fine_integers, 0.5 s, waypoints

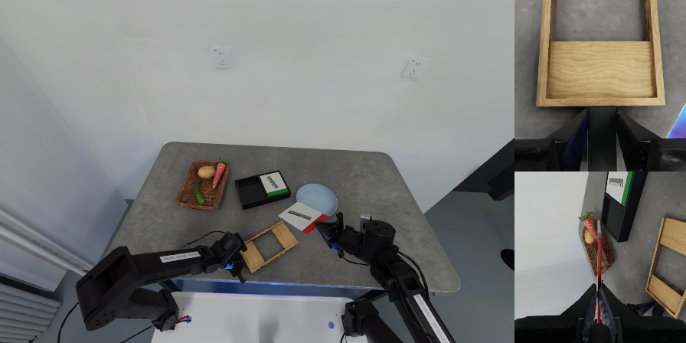R 227 -167 256, 68 61 -40, -33 -23 -92, 3. L 190 77 19, 28 -42 -86, -83 -55 0, 26. Camera -97 34 851, 67 -1 -74, 2 -100 3
22718,-16749,25579,-18225,8676,-5079,284,18968,7670,1861,24799,-13355,6750,2565

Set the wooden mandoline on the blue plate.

22713,-16745,25559,-18222,8673,-5086,0,18946,7866,3286,24843,-13374,6552,0
